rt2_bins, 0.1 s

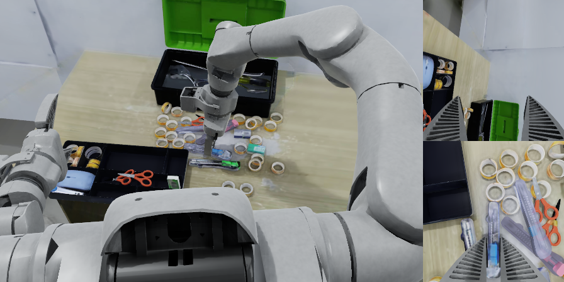R 563 -64 20, 6 11 -99, 94 -34 2, 22. L 440 266 277, 93 3 -36, 36 2 93, 119. Camera -169 -13 903, 65 -5 -76, -8 -100 0

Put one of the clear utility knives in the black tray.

0 128 128 133 128 128 128 214 128 128 128 128 128 128 2
